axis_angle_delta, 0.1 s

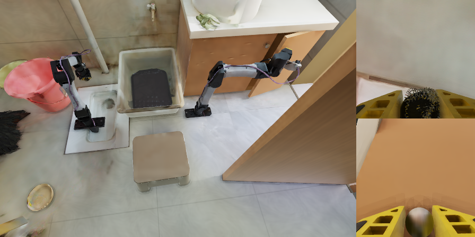R 69 -883 472, 73 -69 4, 1 -5 -100, 26. L 405 456 56, 22 6 -97, 24 -97 -1, 32. Camera -695 -140 1164, 50 -8 -86, -12 -99 2

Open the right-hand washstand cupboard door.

right position: -3.4 -1.6 -0.2; rotation: -0.99 0.13 0.00 3.1; gripper: 2.0
left position: -2.3 -0.7 6.0; rotation: 0.28 -0.66 0.70 6.0; gripper: 2.7
